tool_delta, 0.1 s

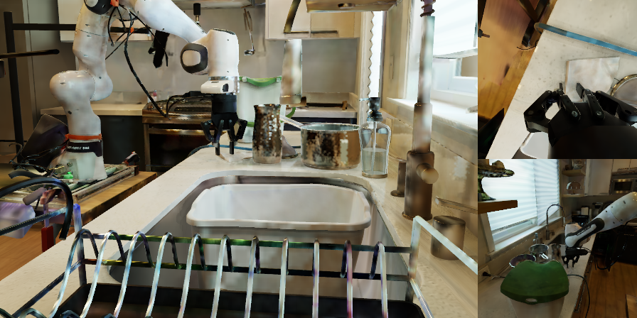R -43 228 1334, 0 100 0, 93 0 36, 36. Camera 252, 0 19 98, 100 0 0

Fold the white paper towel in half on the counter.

R507499505499500500499
